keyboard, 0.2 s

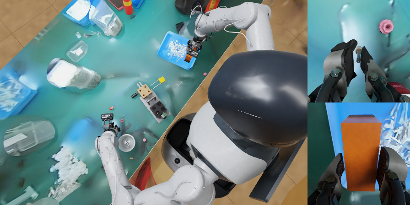R 279 1100 598, -11 97 -22, -90 0 45, 48. L -249 1132 71, -4 91 42, 99 0 11, 4. Camera 1179, 1 98 20, 100 -1 0

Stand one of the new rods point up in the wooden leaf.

R> r2 z11 L> d4 r13 w4 x4
